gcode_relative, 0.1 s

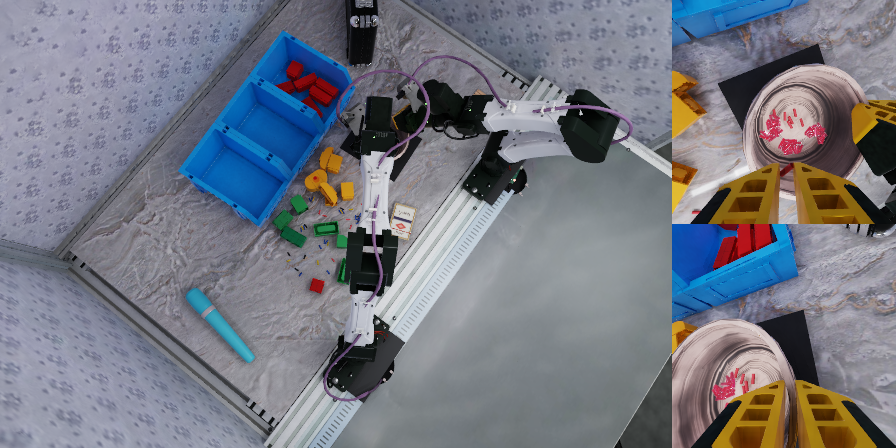R 274 -238 66, 68 18 -71, -6 -95 -30, 6. L 277 -128 112, 19 -32 -93, -29 -92 26, 9. Camera 87 285 1290, 11 -16 -98, -79 -61 1

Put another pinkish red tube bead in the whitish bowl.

T1 G91 G1 X0.0 Y0.0 Z0.0 A0.0 B0.0 C0.0 S1.7
T2 G91 G1 X2.9 Y-6.1 Z-4.4 A0.0 B0.0 C0.0 S0.0
